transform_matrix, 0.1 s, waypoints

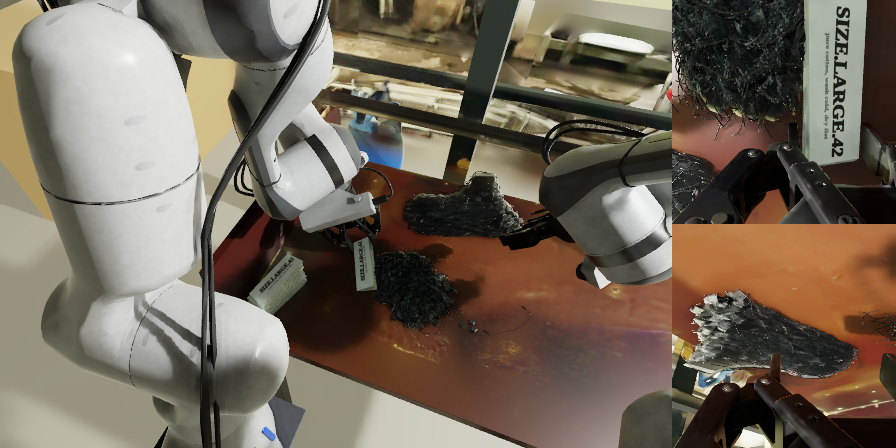R 484 -111 127, 34 45 -83, -79 61 0, 73. L 427 175 22, 1 -42 -91, -35 85 -40, 48. Camera -119 12 731, 61 25 -75, 37 -93 -1
right matrix: -0.504 -0.793 0.342 0.484 -0.654 0.609 0.448 -0.111 -0.564 0.002 -0.826 0.127; gripper: 0.073
left matrix: -0.935 -0.353 0.014 0.427 -0.326 0.847 -0.420 0.175 0.136 -0.398 -0.907 0.022; gripper: 0.048

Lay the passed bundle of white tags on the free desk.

right matrix: -0.508 -0.788 0.348 0.485 -0.652 0.616 0.443 -0.111 -0.563 -0.001 -0.827 0.128; gripper: 0.072
left matrix: -0.937 -0.349 0.012 0.425 -0.320 0.845 -0.428 0.175 0.139 -0.405 -0.903 0.025; gripper: 0.000
